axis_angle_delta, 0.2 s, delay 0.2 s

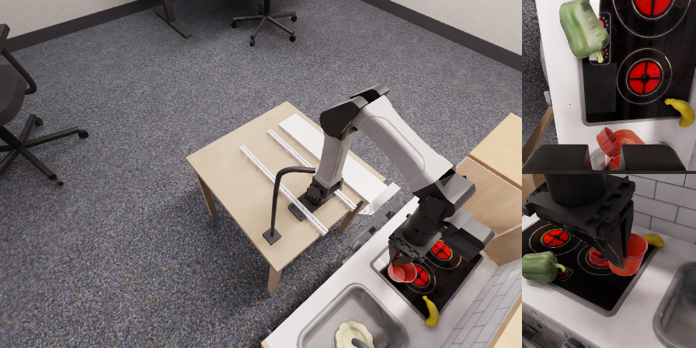R 284 -51 92, 14 0 -99, 99 0 14, 3. Camera 222 -416 743, -44 35 -83, 62 78 0

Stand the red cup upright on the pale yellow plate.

position: 0.4 -5.0 -1.6; rotation: -0.05 -0.13 -0.99 8.1; gripper: 0.0
